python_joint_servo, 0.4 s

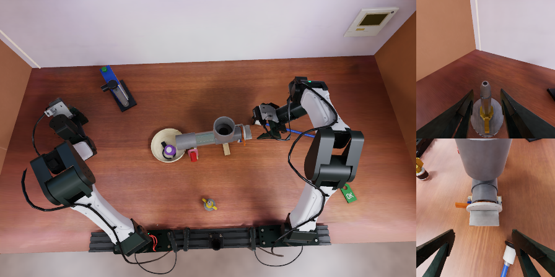R joints -6 121 94 -76 -44 -108, 369 -169 114, -8 71 -70, 99 12 0, 79. L joints 32 127 63 48 0 0, 486 557 95, 81 52 -26, 54 -84 1, 41. Camera 37 15 903, 35 0 -94, -4 -100 -1
right.servo_j([-0.110, 2.112, 1.642, -1.321, -0.767, -1.886])
right.gripper.move(0.079)
left.servo_j([0.554, 2.214, 1.108, 0.840, -0.007, -0.003])
left.gripper.move(0.041)

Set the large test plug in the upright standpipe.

right.gripper.move(0.080)
left.servo_j([0.555, 2.227, 1.124, 0.830, -0.009, -0.001])
left.gripper.move(0.040)
